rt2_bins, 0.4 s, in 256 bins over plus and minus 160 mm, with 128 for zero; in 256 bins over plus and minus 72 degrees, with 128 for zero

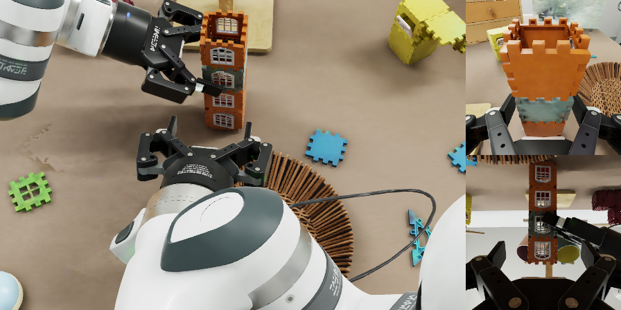R 444 45 167, 91 -7 -40, 7 100 0, 87. L 571 39 114, -7 -91 -40, -100 8 0, 76. Camera -7 2 867, 50 2 -86, 4 -100 0

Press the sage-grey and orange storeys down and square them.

0 128 128 128 128 128 128 0 128 129 128 128 128 128 34
